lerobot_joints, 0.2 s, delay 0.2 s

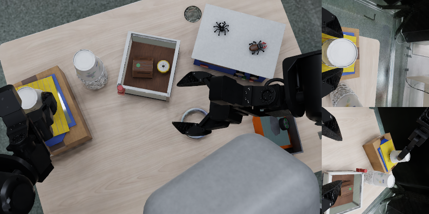R joints -58 -66 99 -131 -54 18 -8, 310 -34 212, 32 69 -64, 91 -42 0, 81. L joints 10 29 1 -122 61 58 41, 433 286 163, 65 5 -76, 8 -100 0, 62. Camera 157 50 1233, 15 -5 -99, -31 -95 0
{"right_j1.pos": -58.0, "right_j2.pos": -65.7, "right_j3.pos": 99.4, "right_j4.pos": -130.8, "right_j5.pos": -53.9, "right_j6.pos": 18.4, "right_j7.pos": -8.1, "right_grip.pos": 88, "left_j1.pos": 10.0, "left_j2.pos": 29.0, "left_j3.pos": 1.4, "left_j4.pos": -122.4, "left_j5.pos": 60.7, "left_j6.pos": 58.5, "left_j7.pos": 40.8, "left_grip.pos": 67}

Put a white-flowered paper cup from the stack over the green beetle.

{"right_j1.pos": -58.0, "right_j2.pos": -65.7, "right_j3.pos": 99.4, "right_j4.pos": -130.8, "right_j5.pos": -53.9, "right_j6.pos": 18.4, "right_j7.pos": -8.1, "right_grip.pos": 88, "left_j1.pos": 10.6, "left_j2.pos": 29.3, "left_j3.pos": 0.0, "left_j4.pos": -120.6, "left_j5.pos": 58.6, "left_j6.pos": 56.3, "left_j7.pos": 38.9, "left_grip.pos": 62}
